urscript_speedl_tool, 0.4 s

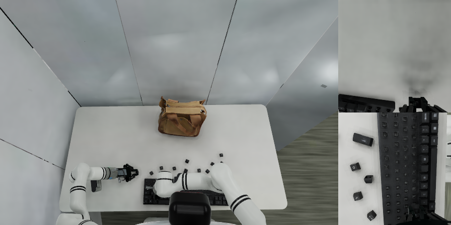R -78 1198 134, -15 99 0, -2 0 -100, 15. L -193 1222 235, 62 76 16, -25 0 97, 16. Camera 1246, -1 90 43, 100 1 0

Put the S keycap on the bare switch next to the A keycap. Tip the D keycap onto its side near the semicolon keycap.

speedl(in_tool([-0.001, 0.004, 0.020, 0.00, 0.00, 0.00]), a=5) # right
rq_move(255) # right
speedl(in_tool([0.002, 0.001, 0.011, 0.00, 0.00, 0.00]), a=5) # left
rq_move(208) # left
